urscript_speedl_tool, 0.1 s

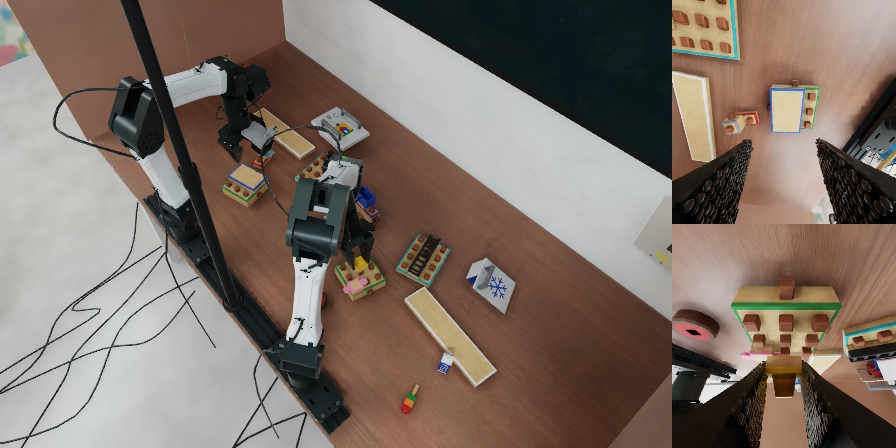R 58 992 605, 25 86 -44, 88 -1 47, 31. L -240 915 907, 1 100 0, -55 1 -83, 68. Camera 1070, 0 81 59, 100 0 0

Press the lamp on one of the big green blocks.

speedl(in_tool([0.007, 0.007, 0.016, 0.00, 0.00, 0.00]), a=5) # right
rq_move(255) # right
speedl(in_tool([0.000, 0.000, 0.000, 0.00, 0.00, 0.00]), a=5) # left
rq_move(68) # left
